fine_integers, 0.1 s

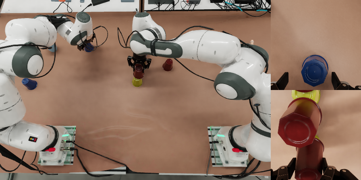R 400 20 128, -35 4 -94, -18 -98 3, 57. L 640 391 54, 18 26 -95, 78 -63 -2, 88. Camera -52 24 1048, 33 2 -94, 0 -100 -2
40020,2008,12760,-30742,2820,5571,5731,63959,39134,5382,-26702,-12642,-4179,8808

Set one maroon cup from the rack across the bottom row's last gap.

40695,2457,12527,-30578,2556,5470,1791,65245,39344,4738,-26665,-12684,-4685,8793
